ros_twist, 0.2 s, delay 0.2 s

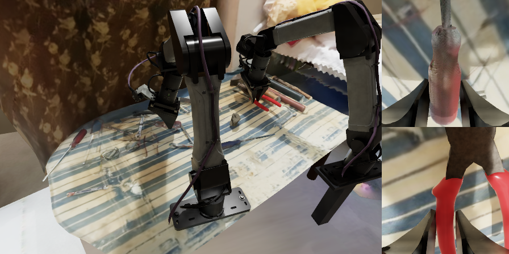R 381 -96 50, 25 -7 -97, -1 -100 7, 17. L 342 264 33, 6 32 -94, 96 -28 -3, 27. Camera -286 367 523, 75 -22 -63, -28 -96 0

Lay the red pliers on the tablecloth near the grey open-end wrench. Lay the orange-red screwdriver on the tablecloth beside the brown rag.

right_twist: {linear: {x: -0.049, y: -0.063, z: 0.004}, angular: {x: 0.00, y: 0.08, z: 0.44}}
right_gripper: {position: 0.000}
left_twist: {linear: {x: 0.018, y: -0.124, z: 0.028}, angular: {x: -0.04, y: 0.04, z: -0.47}}
left_gripper: {position: 0.000}
